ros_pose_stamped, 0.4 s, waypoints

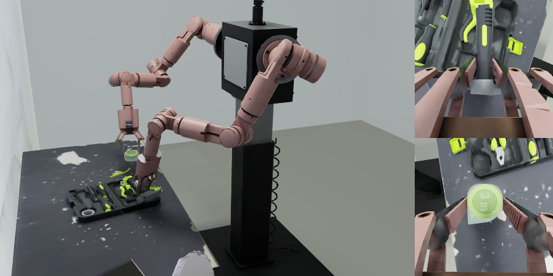R 475 -222 104, 5 35 -94, 99 -15 -1, 60. L 489 66 69, 7 -46 -89, -93 -34 11, 30. Base. Camera 812 1629 850, -33 -88 -34, -94 35 0
right_pose: {position: {x: 0.4745, y: -0.2224, z: 0.1040}, orientation: {x: -0.746, y: -0.641, z: -0.134, w: 0.119}}
right_gripper: {position: 0.0600}
left_pose: {position: {x: 0.4894, y: 0.0665, z: 0.0687}, orientation: {x: 0.804, y: -0.546, z: 0.160, w: 0.175}}
left_gripper: {position: 0.0300}
base: {forward: 0.0000, left: 0.0000, turn_left: 0.000}

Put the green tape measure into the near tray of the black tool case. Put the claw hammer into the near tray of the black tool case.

right_pose: {position: {x: 0.4899, y: -0.1326, z: 0.0936}, orientation: {x: -0.679, y: -0.712, z: -0.125, w: 0.131}}
right_gripper: {position: 0.0196}
left_pose: {position: {x: 0.4893, y: 0.0665, z: 0.0687}, orientation: {x: 0.804, y: -0.546, z: 0.161, w: 0.174}}
left_gripper: {position: 0.0000}
